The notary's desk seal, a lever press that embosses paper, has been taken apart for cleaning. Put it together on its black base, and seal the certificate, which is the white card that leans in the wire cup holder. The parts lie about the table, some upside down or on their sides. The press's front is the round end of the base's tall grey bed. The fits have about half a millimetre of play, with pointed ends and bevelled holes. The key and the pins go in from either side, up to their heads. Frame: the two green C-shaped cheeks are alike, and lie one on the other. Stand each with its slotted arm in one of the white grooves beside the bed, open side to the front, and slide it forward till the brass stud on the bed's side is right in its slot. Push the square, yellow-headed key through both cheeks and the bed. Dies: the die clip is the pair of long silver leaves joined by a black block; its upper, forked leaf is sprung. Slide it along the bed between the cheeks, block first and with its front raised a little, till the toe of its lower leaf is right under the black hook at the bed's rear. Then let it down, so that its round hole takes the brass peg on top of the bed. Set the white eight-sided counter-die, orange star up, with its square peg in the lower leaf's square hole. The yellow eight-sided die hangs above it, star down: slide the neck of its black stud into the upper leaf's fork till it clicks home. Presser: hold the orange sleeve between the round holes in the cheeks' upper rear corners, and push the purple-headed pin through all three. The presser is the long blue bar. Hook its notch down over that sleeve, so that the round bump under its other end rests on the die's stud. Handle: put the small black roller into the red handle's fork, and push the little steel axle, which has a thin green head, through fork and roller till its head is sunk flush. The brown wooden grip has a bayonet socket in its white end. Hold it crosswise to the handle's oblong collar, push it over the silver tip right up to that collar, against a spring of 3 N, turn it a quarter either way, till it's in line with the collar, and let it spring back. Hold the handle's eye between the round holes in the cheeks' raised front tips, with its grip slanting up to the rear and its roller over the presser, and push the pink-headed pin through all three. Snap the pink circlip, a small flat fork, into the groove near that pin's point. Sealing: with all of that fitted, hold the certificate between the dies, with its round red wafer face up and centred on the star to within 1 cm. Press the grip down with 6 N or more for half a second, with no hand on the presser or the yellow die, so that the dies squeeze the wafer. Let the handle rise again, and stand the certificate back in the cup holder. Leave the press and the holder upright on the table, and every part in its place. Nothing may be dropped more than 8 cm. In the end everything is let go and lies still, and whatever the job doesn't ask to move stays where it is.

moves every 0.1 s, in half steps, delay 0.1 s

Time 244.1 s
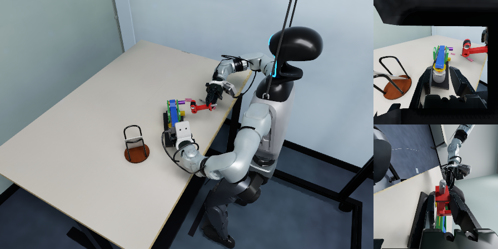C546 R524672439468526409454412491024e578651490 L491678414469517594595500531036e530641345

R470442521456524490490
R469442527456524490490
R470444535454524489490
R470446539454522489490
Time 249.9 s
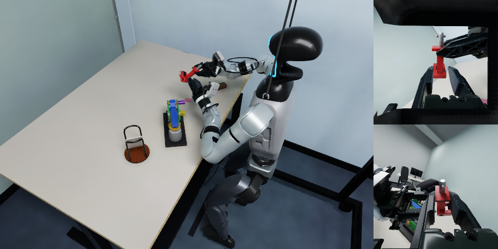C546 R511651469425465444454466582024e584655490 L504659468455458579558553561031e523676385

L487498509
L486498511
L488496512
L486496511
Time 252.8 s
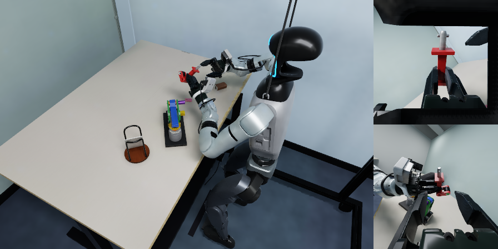C546 R522657479420476445453467582054e593651490 L500657472453458578557553563014e522675389

R537560553510512452500
R537562553508512451500
R538564556508512451500
R541564559508514451500
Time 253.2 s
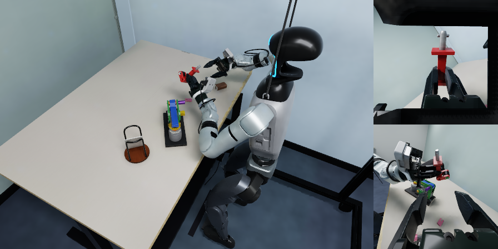C546 R527664486415499448450474582054e598645490 L500657472453458578557553562014e522675389

R541562562509516449500
R543560563511516450500
R544562561511516450500
R547566560512514448500
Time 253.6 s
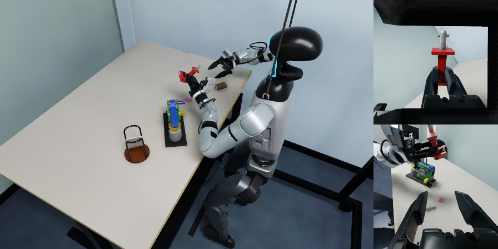C546 R532670493414521453450481584054e601641490 L500657472453458578557553562014e522675389

R550564562512516448500
R551564564512516448500
R553564565512516448500
R553564565512516448500
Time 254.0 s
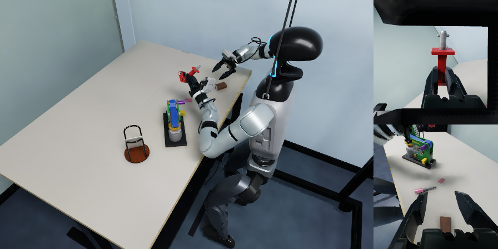C546 R539679503422549461451490586054e601640490 L500657472453458578557553562014e522675389

R555566562512516448500
R554562559511516450500
R543546545509514462500
R539540539507512468500
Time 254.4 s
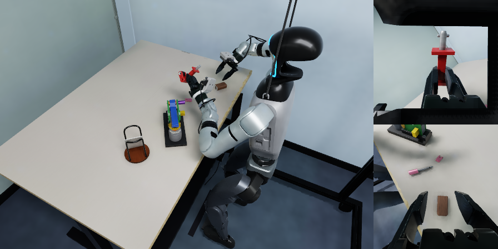C546 R545687511435570470454496589054e598641490 L501657472453458578557553562014e522675389

R539534534505510471500
R536534535507510472500
R535528530505510476500
R528526525503508479500
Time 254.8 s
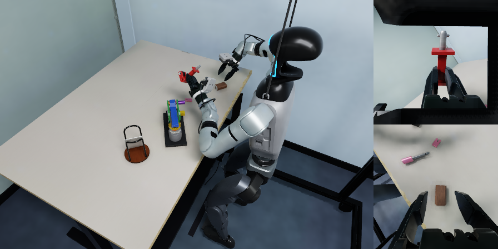C546 R548692516444579475457499590054e595642491 L501657472453458578557553562014e522675389

R523524517503508484500
R519524516503506488500
R518524513503506488500
R516526512502506490500
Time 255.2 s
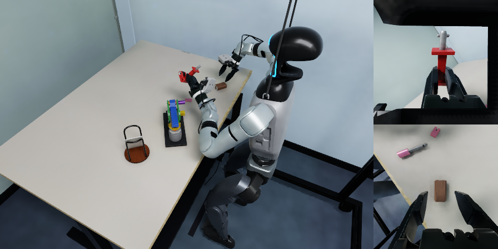C546 R549694517449582476458500591054e594643491 L501657472453458578557553562014e522675389

R517524510502506490500
R515518510502506492500
R515514510502504492500
R516512508501504494500
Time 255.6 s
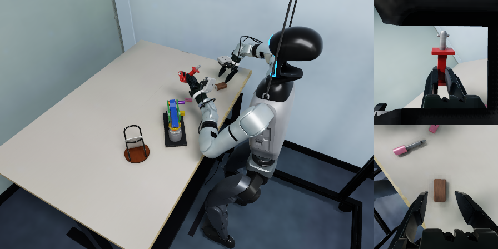C546 R549696518450583477459500591054e593644491 L501657472453458578557553562014e522675389

R516510508501504494500
R514508507501504494500
R516508508501504494500
R514506507501504494500
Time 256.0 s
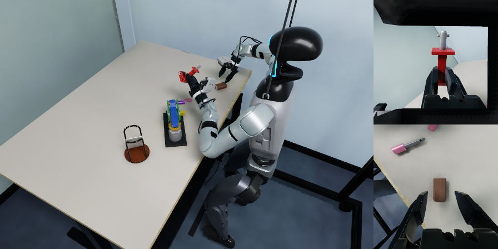C546 R549697518451584477459501591054e592644491 L501657472453458578557553562014e522675389

R509504504
R505502503
hold
hold
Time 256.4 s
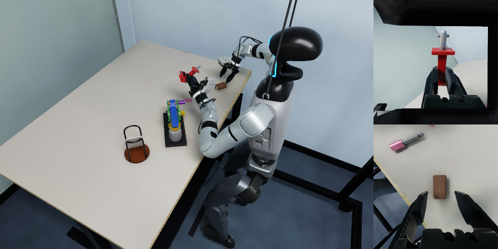C546 R551698519452585478460501592054e592645491 L501657472453458578557553562014e522675389

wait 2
R495514497
R491528496
R490532493
R488530492
R489524495
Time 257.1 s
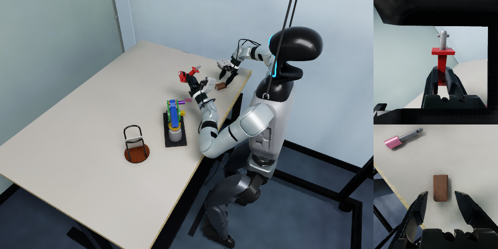C546 R550701518452585478461502592054e591646491 L501657472453458578557553562014e522675389

R491522496
R495514497
R495514496
R494516495
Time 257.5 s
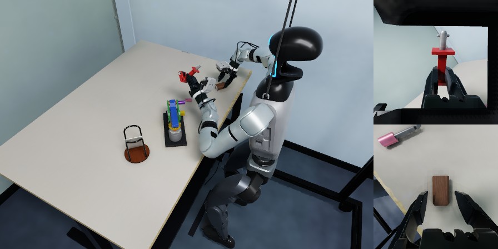C546 R549704518452585479461501592054e590648491 L501657472453458578557553562014e522675389

R494514493
R494514495
R495514496
R495512496
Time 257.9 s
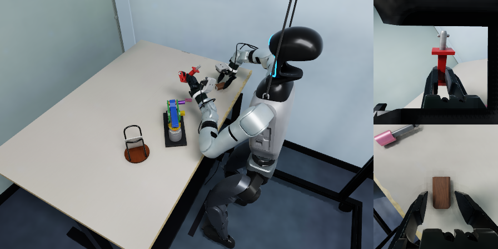C546 R548706517452585478461501592054e589650491 L501657472453458578557553562014e522675389

R497508496
R497504496500498500460
R497504496500498500460
R497504496500498500460
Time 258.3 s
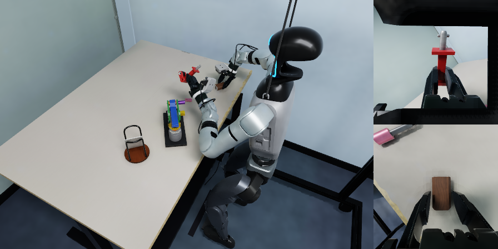C546 R548707517452585479461501592038e589650491 L501657472453458578557553562014e522675389

R497504496499498502468
R497504496499498502467
R497504496500498500467
R499504497
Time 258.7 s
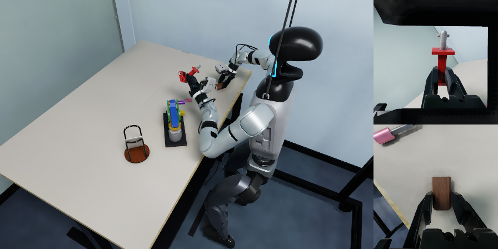C546 R548707517452585478460501592034e588650491 L501657472453458578557553562014e522675389

R499504497
R499502497
hold
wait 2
R500490500 L504504495490500511490
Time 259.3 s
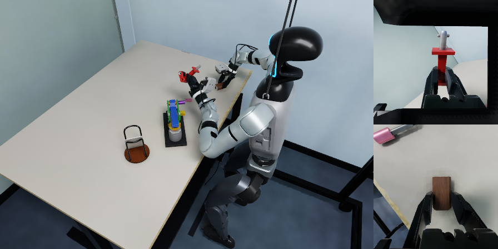C546 R548707517452585478460501592034e589650491 L501657472453458578557553562014e521675389

R500480500 L508510493480498524490
R497464488497500501490 L511514490472498531490
R499452484498502504490 L511514490471496533490
R491452458494502508490 L511514492473496529490
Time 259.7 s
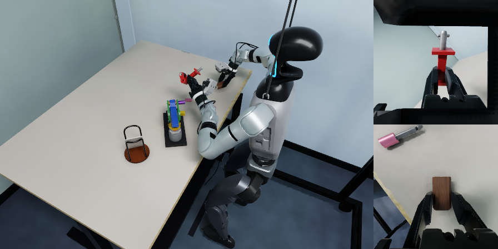C546 R548705517453585478460501592034e590648491 L501659471457461582551564557014e520673387

R481456433490502515490 L511512492475496528490
R477460427489502519490 L508510493480496524490
R477462423487502518490 L504510491483496523490
R475458422487502518490 L503510493481496522490
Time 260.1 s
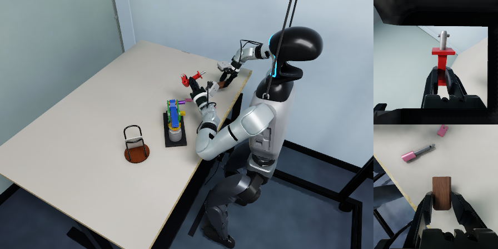C546 R547698507448582476462502592034e599640490 L503661470463467587537581546014e517671384

R477454418489504519490 L504510491481496522490
R484468441491502514490 L501506494488496516490
R483468439491502514490 L501506494488496516490
R480466435490502515490 L501506494485496517490
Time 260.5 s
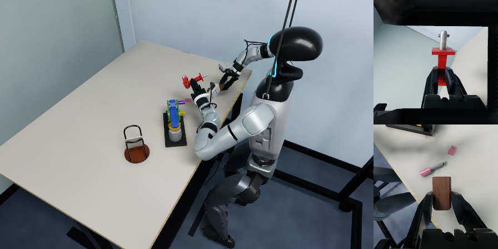C546 R545693496441576473463504593034e604634488 L505662469465472589527588538014e516669383

R482458421487504518490 L502508490481496522490
R484468441490502513490 L502506492488498516490
R485468439491502514490 L502506492488496516490
R483464434490502515490 L502508492484496519490
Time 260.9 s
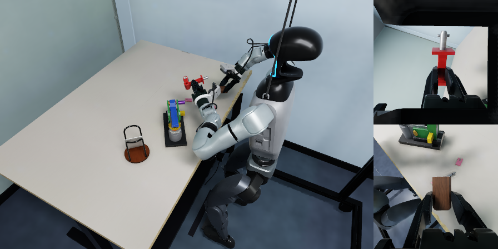C546 R544688486435571471466506594034e607631486 L506663468467477592518594530014e514667382

R485460424490502517490 L500508491483496523490
R483462428489502515490 L501510489480496524490
R488468437490502513490 L502510490480494524490e496494494
R489472448492500512490 L502508490483494523490e498496495
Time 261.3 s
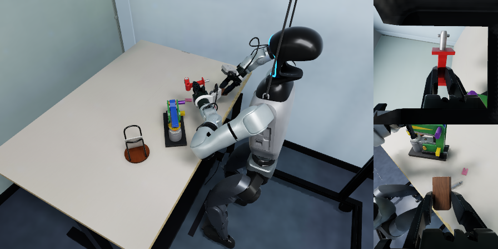C546 R542683475430564470467508594034e609628484 L507665467469483594506598519014e513665382

R491480467496500509490 L499502493490496515490
R487484476496500505490 L500506491488496516490
R483484481 L498506490486496520490
R480484482 L500506491484496524490
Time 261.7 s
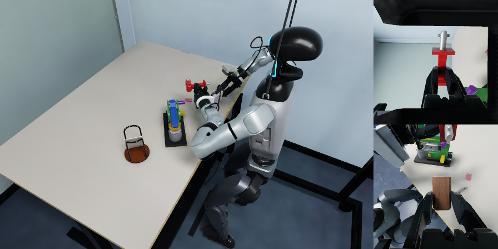C546 R540680470427561469468509594034e609627483 L508666466470488595496599511014e512664381

R487490485 L497504492489496515490
R494494490 L500506491487494518490
R498496495 L499508488482494525490
R498496495 L500506491484494524490
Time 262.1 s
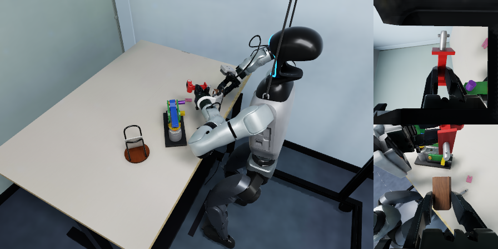C546 R538679469427561469468509594034e608628484 L509667465470494595485599502014e511661382

R498496495 L501508489483496523490
R498496495 L502510487480494524490
R498496495 L501506489483496521490
R498496495 L497504492492496512490
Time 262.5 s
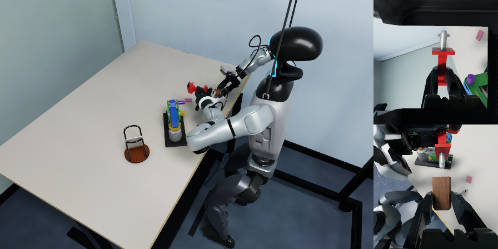C546 R538679469427561469468509594034e608628484 L510668464470501595471595490014e509658384

L495500496497496505490
L495496497
L495494497
L495496497
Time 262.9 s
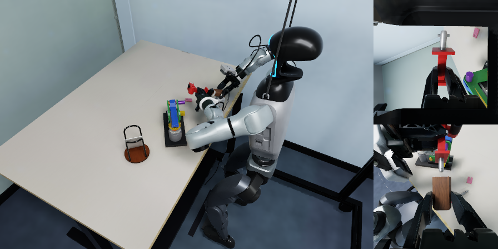C546 R538678468427560469468509594034e608628484 L510669463469503595468594486014e509657385

L496496498
L496498498
L496498498
hold
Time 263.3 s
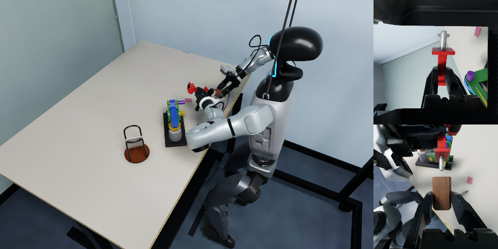C546 R538678468427560469467509594034e608628484 L510668463468502595467594487014e509657385

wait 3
R499498502
R497494501499498502490
R493492501
R487492498
R486492498
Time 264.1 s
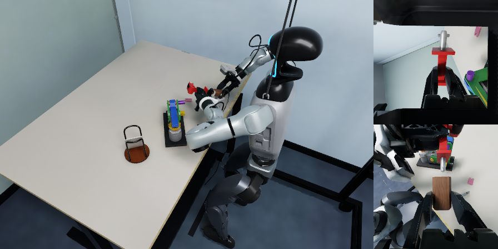C546 R537678467427560467466510593034e608628484 L510668463468502595467594487014e509657384

R487494498
R487494500
R487494500
R486494502
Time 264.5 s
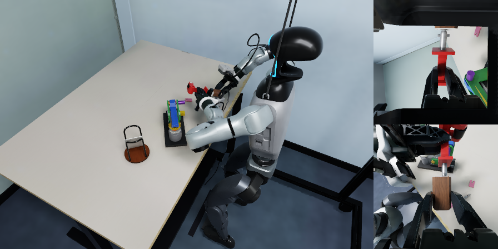C546 R535677466427560466465511593034e607629485 L509668463467502595467594487014e509657384

R486492502
R484490501 L504500502
R483488499 L507502503
R481488498 L507500503
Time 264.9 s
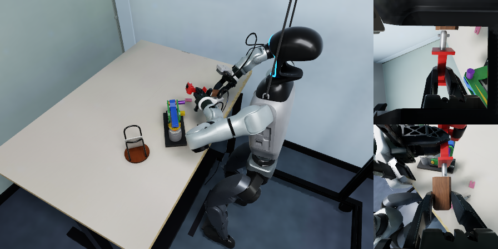C546 R534677466428561466466511593034e605631486 L508668462466502594467593486014e509657384

R479486497 L509500504
R478484496 L512500503
R476480495499500506490 L514500504501506498490
R474478494500500509490 L515498505503508499490
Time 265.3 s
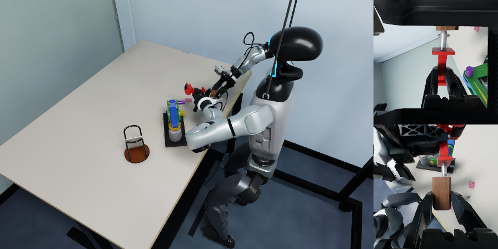C546 R532677466429563467467511594034e603632487 L507669462463502593467593485014e509657384

R472476493500500509490 L519498507503508499490
R476478495499500511490 L523500509501510498490
R480478495499500511490 L524500509501510498490
R484478497499498511490 L528500511501512498490
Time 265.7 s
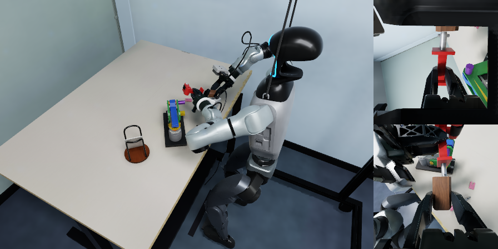C546 R531677465430563468468511594034e602633488 L505668461462502592467593485014e509657383

R484478497499498511490 L528500511501512498490
R484478497499498511490 L528500511501512498490
R483478499501498512490 L528500511501512498490
R484478497499498511490 L526500510501512498490
R483478499501498512490 L526500510501512498490
R488484501501496512490 L528500511501512498490
R493490506501494512490 L526500510501512498490
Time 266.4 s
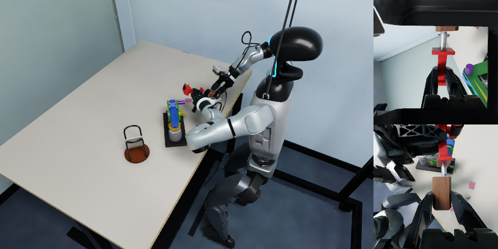C546 R531677465430564468468512594034e602633488 L505668461462502592467593485014e509657383

R493488506500494513490 L526500510501512498490
R494490508501496512490 L524498509501510498490
R496494509502496510490 L523498509501508498490
R498496510502496510490 L521498508501508498490
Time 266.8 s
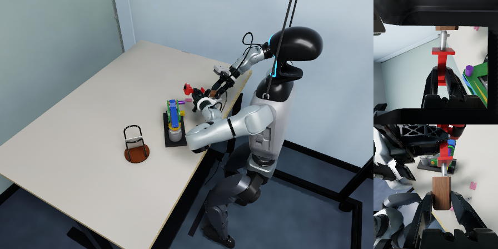C546 R532677466430562465465512593034e603633488 L506669462463502593467593485014e509657383

R498498513503496508490 L519496507503508499490
R500498513503496508490 L516496508503508499490
R502500514504496506490 L511498505
R498496513504496506490 L507500503
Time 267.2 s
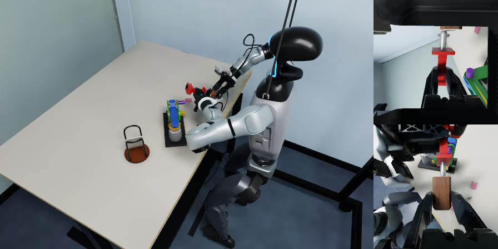C546 R533678467430561463462513592034e604632487 L508668462466502594467593487014e509657384

R496494509504498506490
R494492508504500506490
R493492506504500506490
R493492506504500506490
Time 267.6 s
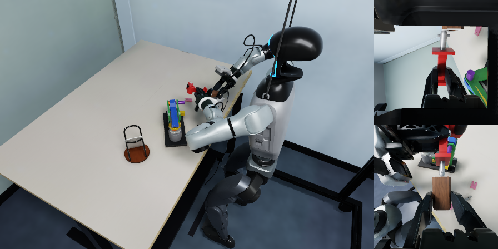C546 R534679467430560462461512591034e604632487 L509668463468501595467594487014e509657384

R493492506504500506490
R493492506
R496494505
R496496503
